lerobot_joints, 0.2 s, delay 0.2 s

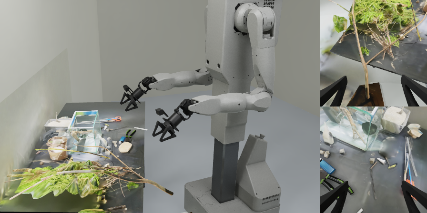R joints 5 -9 1 96 1 -41 1, 594 -282 157, 76 -7 -64, 4 -99 15, 89. L joints -5 8 -1 -99 -1 40 0, 603 275 185, 80 7 -60, -2 -99 -15, 89. Torso joints -135. Base. Camera 1191 1644 887, -38 -86 -34, -92 40 0
{"right_j1.pos": 5.4, "right_j2.pos": -8.8, "right_j3.pos": 0.9, "right_j4.pos": 96.3, "right_j5.pos": 0.8, "right_j6.pos": -41.2, "right_j7.pos": 0.5, "right_grip.pos": 99, "left_j1.pos": -5.2, "left_j2.pos": 8.0, "left_j3.pos": -0.8, "left_j4.pos": -98.5, "left_j5.pos": -0.8, "left_j6.pos": 40.5, "left_j7.pos": -0.2, "left_grip.pos": 99, "t1.pos": -135.0, "forward.pos": 0.0, "left.pos": 0.0, "turn_left.pos": 0.0}

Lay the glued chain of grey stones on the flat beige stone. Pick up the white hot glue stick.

{"right_j1.pos": 5.4, "right_j2.pos": -8.8, "right_j3.pos": 0.9, "right_j4.pos": 96.3, "right_j5.pos": 0.8, "right_j6.pos": -41.2, "right_j7.pos": 0.5, "right_grip.pos": 99, "left_j1.pos": -5.2, "left_j2.pos": 8.0, "left_j3.pos": -0.8, "left_j4.pos": -98.5, "left_j5.pos": -0.8, "left_j6.pos": 40.5, "left_j7.pos": -0.2, "left_grip.pos": 99, "t1.pos": -135.0, "forward.pos": 19.1, "left.pos": -3.5, "turn_left.pos": 0.2}
